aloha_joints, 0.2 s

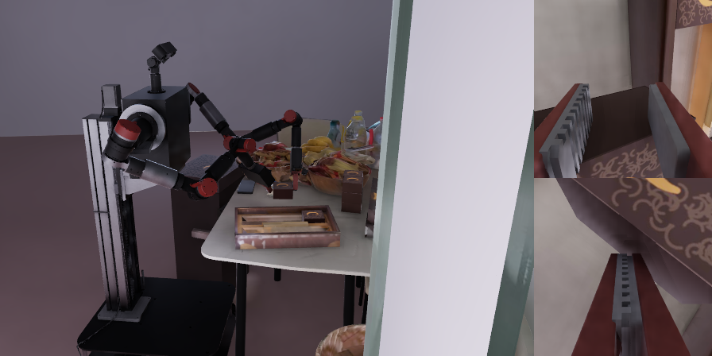R joints 149 -115 -136 -60 23 78 12, 413 150 111, 42 43 -80, 72 -70 0, 0. L joints -135 -111 89 -72 -11 110 -23, 522 172 119, 2 -45 -89, 9 -89 45, 28. Camera 607 -1776 870, -10 93 -34, 99 11 0
[-2.349, -1.936, 1.548, -1.251, -0.185, 1.922, -0.398, 0.40, 2.598, -2.005, -2.379, -1.053, 0.405, 1.367, 0.214, 0.00]

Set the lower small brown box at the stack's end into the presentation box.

[-2.333, -1.965, 1.557, -1.269, -0.170, 1.917, -0.420, 0.38, 2.565, -1.961, -2.390, -1.136, 0.394, 1.385, 0.223, 0.00]
